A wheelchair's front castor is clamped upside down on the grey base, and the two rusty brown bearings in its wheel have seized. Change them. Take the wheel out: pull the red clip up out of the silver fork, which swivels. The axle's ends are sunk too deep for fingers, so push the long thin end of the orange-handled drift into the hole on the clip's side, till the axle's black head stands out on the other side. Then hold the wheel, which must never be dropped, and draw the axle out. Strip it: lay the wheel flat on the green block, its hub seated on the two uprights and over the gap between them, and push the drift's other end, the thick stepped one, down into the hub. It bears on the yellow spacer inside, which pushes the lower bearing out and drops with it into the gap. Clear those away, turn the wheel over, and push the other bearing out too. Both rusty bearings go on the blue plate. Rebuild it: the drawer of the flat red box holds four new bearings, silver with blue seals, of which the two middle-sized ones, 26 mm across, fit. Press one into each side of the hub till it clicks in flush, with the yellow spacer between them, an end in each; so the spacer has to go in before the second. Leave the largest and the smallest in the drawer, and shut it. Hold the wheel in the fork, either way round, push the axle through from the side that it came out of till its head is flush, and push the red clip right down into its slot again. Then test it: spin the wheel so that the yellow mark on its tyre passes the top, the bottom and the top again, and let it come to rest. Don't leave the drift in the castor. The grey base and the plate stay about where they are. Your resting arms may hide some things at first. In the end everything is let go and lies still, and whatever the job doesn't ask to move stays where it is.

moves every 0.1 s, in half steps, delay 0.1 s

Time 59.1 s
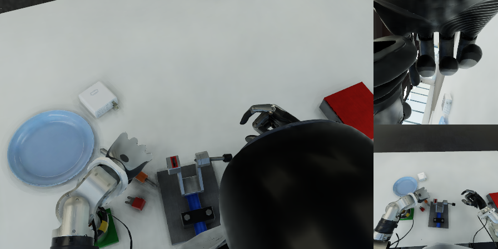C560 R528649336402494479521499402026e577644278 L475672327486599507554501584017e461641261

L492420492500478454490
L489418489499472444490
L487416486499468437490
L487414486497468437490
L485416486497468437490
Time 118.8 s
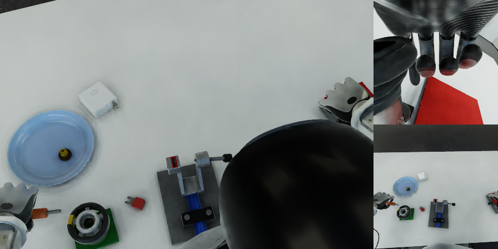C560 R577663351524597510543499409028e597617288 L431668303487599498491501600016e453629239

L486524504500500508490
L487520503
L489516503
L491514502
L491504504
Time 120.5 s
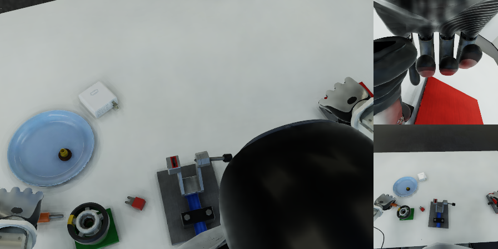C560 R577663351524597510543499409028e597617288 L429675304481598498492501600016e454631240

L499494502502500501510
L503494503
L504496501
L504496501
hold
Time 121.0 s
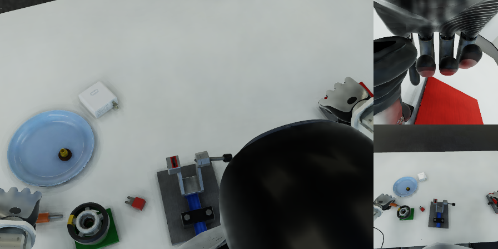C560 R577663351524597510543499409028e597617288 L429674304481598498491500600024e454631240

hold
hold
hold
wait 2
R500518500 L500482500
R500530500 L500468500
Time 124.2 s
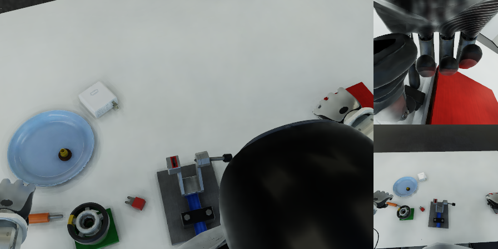C560 R575671350524597509541498409013e595622288 L429665304481598498491500600024e453628238

R444500472
R464500481
R468500483
R469500483
R466500482
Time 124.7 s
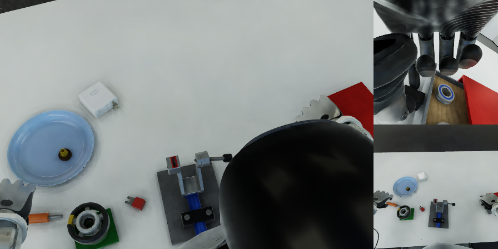C560 R565671346523597509542498409013e594626287 L429665304481598498491500600024e453628238

R477500487
R480500490
R482500491
R482500491
R484500491
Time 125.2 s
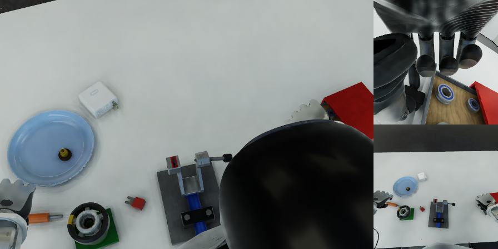C560 R560671343523597509541498409013e592628287 L429665304481598498491500600024e453628238

R484500491
R482500491
R484500491
R491500495
R495500496
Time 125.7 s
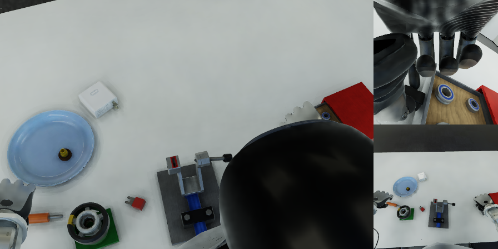C560 R558671342523597509541498409013e591630287 L429665304481598498491500600024e453628238

R497500497
R497500497
R497500497
hold
R499500498502498501514
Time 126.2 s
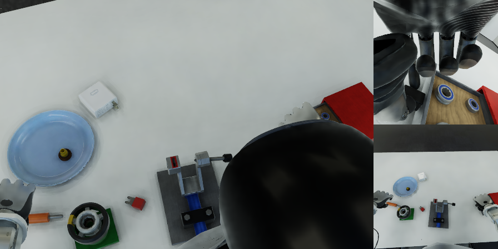C560 R557671342524597509542498409013e591630287 L429665304481598498491500600024e453628238

hold
R500498500500500500511
R505500497499502498507
R505502497
R502500501
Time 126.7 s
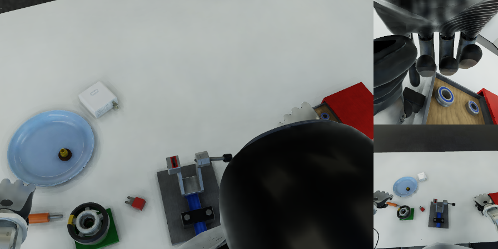C560 R557670342523597511543500410023e591630287 L429665304481598498491500600024e453628238

hold
hold
R502482499
R502462499
R511450505497506510500
R520452510493514519500
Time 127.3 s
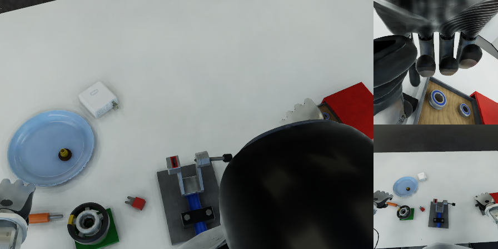C560 R558666342525596511542500409023e592628287 L429665304481598498491500600024e453628238

R542456520489526530506
R556460528489534540506
R567460535488540544507
R568458538489540547506
R544470527493526531500
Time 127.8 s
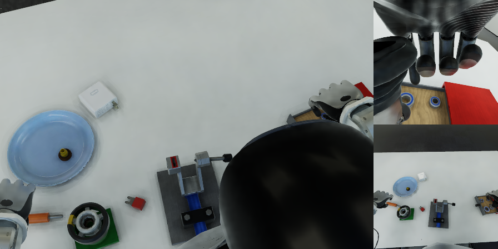C560 R569658347502600499521499402030e596622286 L429665304481598498491500600024e453628238

R520484512497512518500
R505492505500504506500
R503494503
R503496503
R503496503
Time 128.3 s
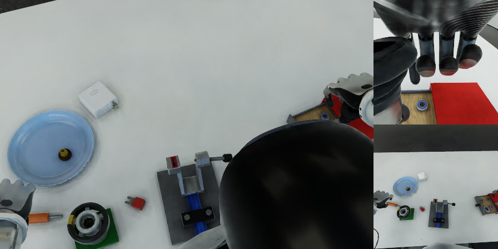C560 R573655349492600498513499401031e597621285 L429665304481598498491500600024e453628238

hold
hold
hold
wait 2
R524530482503500480500
R547558465505498460500
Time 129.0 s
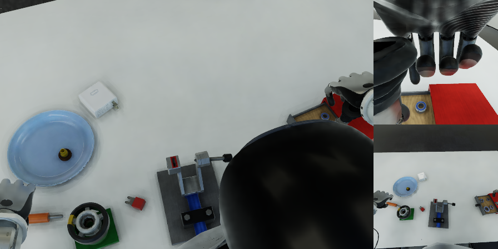C560 R573655349492600498512499401031e597621285 L429665304481598498491500600024e453628238

R537546473505498466500
R513516491505496483500
hold
R499504498
R499504498
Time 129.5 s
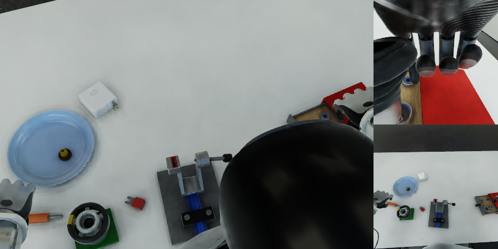C560 R579662345508600500512499401031e597621281 L429665304481598498491500600024e453628238

R499504498
hold
hold
hold
hold
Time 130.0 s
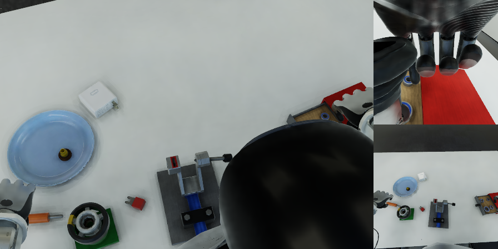C560 R579662345509600500513499401031e597621281 L429665304481598498491500600024e453628238

R498514499
R498526499
R500530500
R501524502
R501520502
R501516502
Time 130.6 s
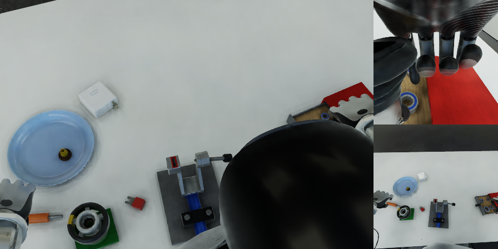C560 R578667344509600500513499401031e596623281 L429665304481598498491500600024e453628238

R501516502
R499514504
R499516504
R499512502
R499506502
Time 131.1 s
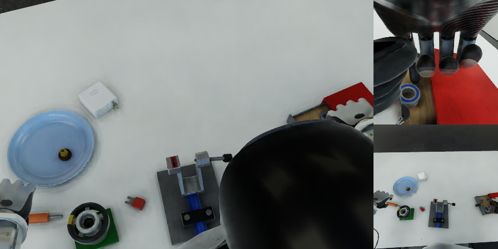C560 R579671344509600500512499401031e595625281 L429665304481598498491500600024e453628238

hold
R498500501499500502467
R497500503499500502467
R497498503499500502479
R499500502500500500479
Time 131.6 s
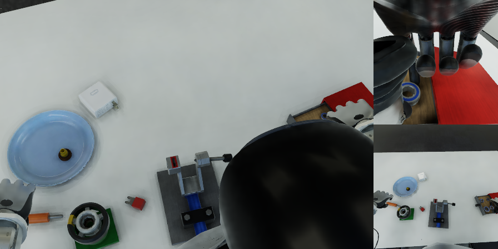C560 R579671345509600500512499401024e595625281 L429665304481598498491500600024e453628238

R500500500499500502479
hold
hold
hold
hold
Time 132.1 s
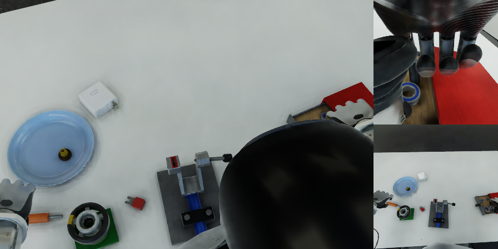C560 R579671345508600500513499401024e595625282 L429665304481598498491500600024e452628239

R502484501 L509498527500506494500
R500470500 L517498557499512489500
R499460498 L528504572497518487500
R498472499 L521510543494512490500
R485480500500496500490 L522512541494512490500
R473482501500492500490 L526508555496516486500
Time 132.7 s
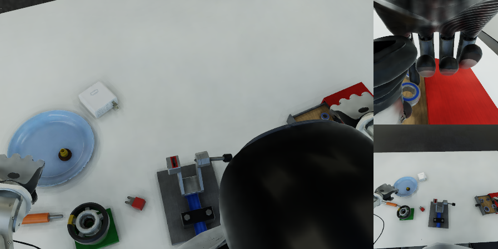C560 R578666345508600500513499401024e596623282 L432664316486599500499499600024e450629249

R464478502500488500490 L529506573498518485500
R475488501500492500490 L521510543495512488500
R458498501498486499490 L521512543494514490496
R439504504499480498490 L525504559497516489500
R422506505499474498490 L529502575497520487500
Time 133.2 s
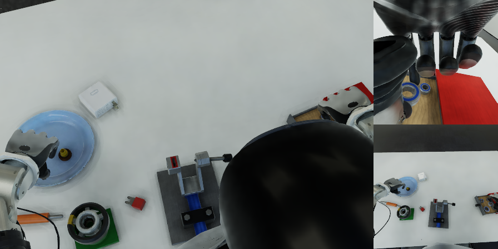C560 R571663346507600501521499402024e596623284 L436664329495600501509500600024e449628262

R447508498499482498490 L519510543496514493500
R447510496499482498490 L509514511495506496500
R435508501499478498490 L504506499
R418508504498472499490 L505498505
R418512502499472498490 L505496505
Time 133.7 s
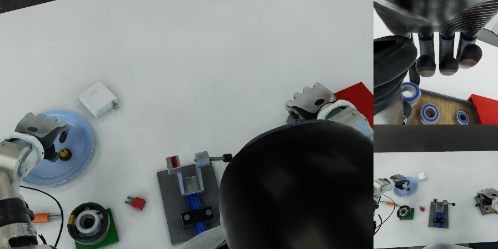C560 R556663348506600503537500407024e591628290 L439665336500600499515501599024e450626272

R419514500497472497490 L505494505
R419512500499472496490 L505494505
R421512501499472496490 L505494505
R420512503499472496490 L503496505
R420512503499472498490 L501498502
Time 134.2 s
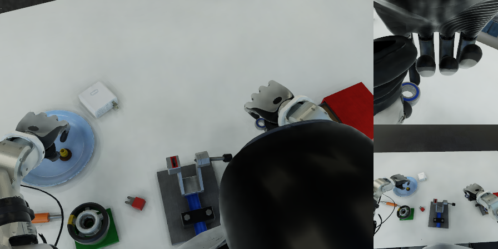C560 R537664349505600504555500416024e582632299 L439665336499600499516501599024e450626272

R448510500499482498490
R448510500499482498490
R432506504501476498490
R415504505501470498490
R418508504501472498490
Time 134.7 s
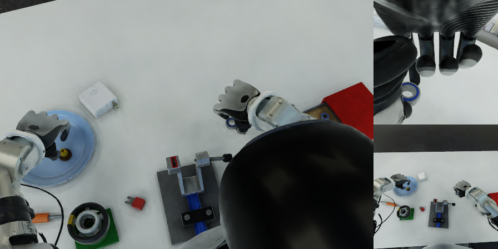C560 R522666350505600503568499426024e573634305 L439665336499600500516500599024e450626272

R418510504501472498490
R418510504501472498490
R422510503501472496490
R432510504501474498490
R443510503501478498490
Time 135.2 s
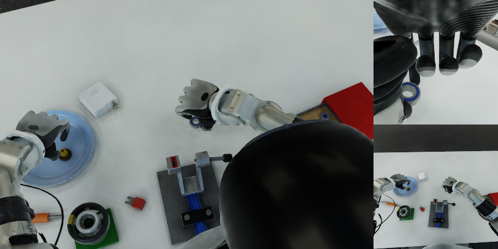C560 R505667352504600504581500441024e560632312 L439665336499600500516500599024e450626272

R454508502501482498490
R463504498501486498490
R475508499502490499490
R482512499502494501490
R485508500
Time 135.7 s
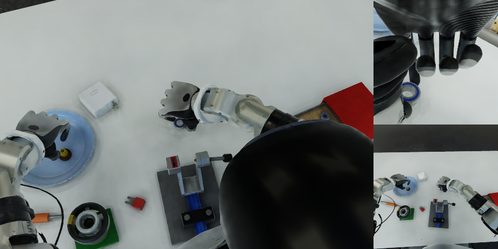C560 R498670352504600503586499449024e553630314 L439665336499600500516500599024e450626272

R488506499
R488506499504494499490
R488506499504494499490
R490508497
R488506499
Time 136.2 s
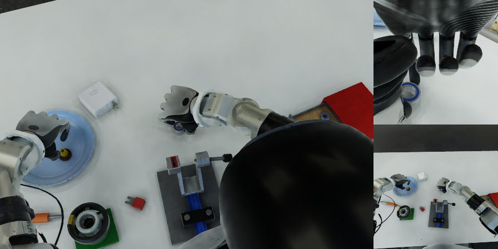C560 R497674353504600504586498449024e551630314 L439665336499600500516500599024e450626272

R488502497
R490500497
R490496497
R490496497
R490496497
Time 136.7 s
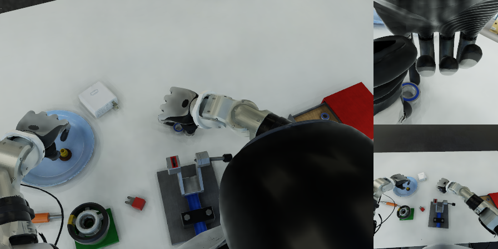C560 R497675353503600504586499449024e551631314 L439665336499600500516500599024e450626272

R490496497
R492496498
R494496498
R496496501
R498496501
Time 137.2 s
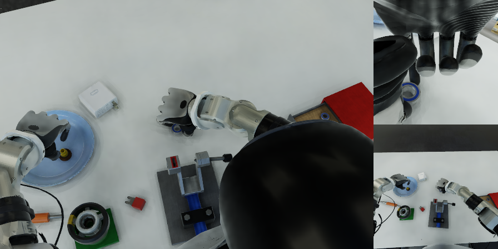C560 R496675352504600505587499450024e550630314 L439665336499600500516500599024e450626272

hold
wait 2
R500498500500500500506
R500496500
R500494500500500500514
R500494500500502500513
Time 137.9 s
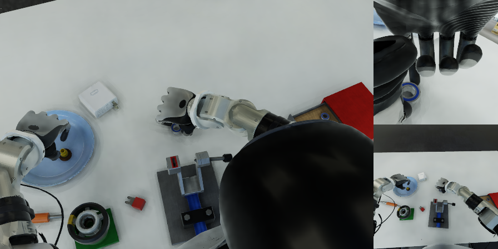C560 R496674352504600505587499451025e550630314 L439665336499600500516500599024e450626272

R500496500499502502505
hold
hold
hold
hold
hold
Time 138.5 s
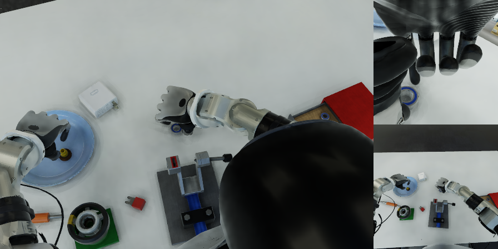C560 R496673353504600506587499451029e551630314 L439665336499600500516500599024e450626272

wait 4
R500478500 L502514501
R500454500 L502528501
R534452497500512500500 L501534498
R565460497500526500500 L499530498
R596470498501540502500 L498524499
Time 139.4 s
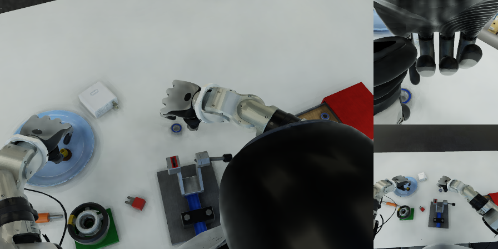C560 R501668353506600505584498446030e556630314 L440669336500600500516500599024e450626273

R607474497501546502500 L498524499
R616476499503548503500 L498514501
R618476502505550504500 L498506501
R622476503506550502500 L499500502499502502478
R623478505506552502500 L499500502499502502478
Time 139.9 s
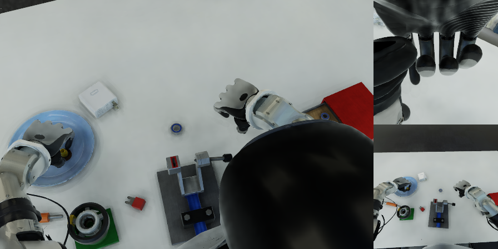C560 R528666351508600501559497420030e574634304 L440672336500600500516500599018e451627274

R625478506504552501500 L499500502499502502491
R627480507504552501500 L499500502499500502491
R629482505504552501500 L502500501499500502491
R630484503504552501500
R584486505504534501500
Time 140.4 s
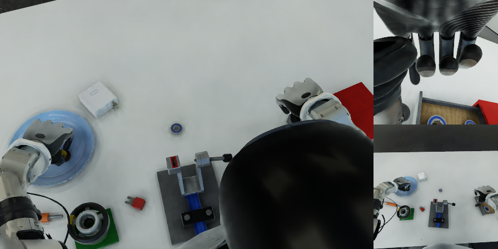C560 R557664351509600499524497403030e587631294 L440672336499600500516501599013e451627274

R538488506504516501500
R509494505
R508498502
R508500500
R506500500
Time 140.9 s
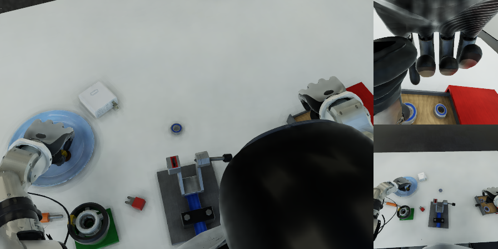C560 R564662351508600500513499401030e589630291 L440672336499600499516501599013e451627274

R504502499
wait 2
L501478502
L503458503
L532460511502510499491
L557472518502516499491
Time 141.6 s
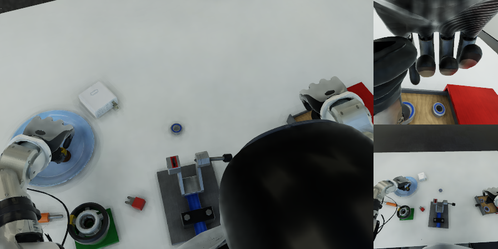C560 R564662351508600500513499401030e589630291 L441669337498600499517502599013e451627273

L573486521502520499491
L577492522502522499491
L579498520500524500491
L579500522500524500491
L555498518499516502491
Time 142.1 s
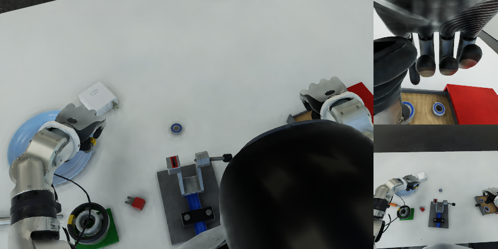C560 R564662351508600500513499401030e589630291 L457667341500600500532500595012e454630275

L554498515499516502491
L565498518501520502491
L579498522501524502491
L555498518501516502491
L554500515499516502491
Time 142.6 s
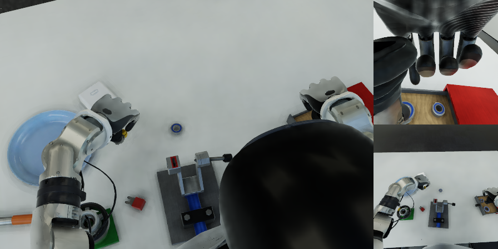C560 R564662351508600500513499401030e589630291 L472666345500600500546500589012e458631280

L564500518499520502491
L577502522499524502491
L554504513499516504491
L547506511499514504491
L544502512499514502491
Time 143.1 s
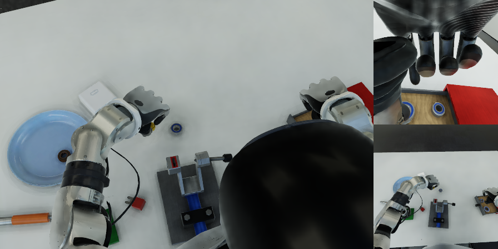C560 R564662351508600500513499401030e590630291 L485667348499600500557500582012e464631286

L546502515499516502491
L539504511499514502491
L531504507499512502491
L526502505500510500491
L523500506502508501491
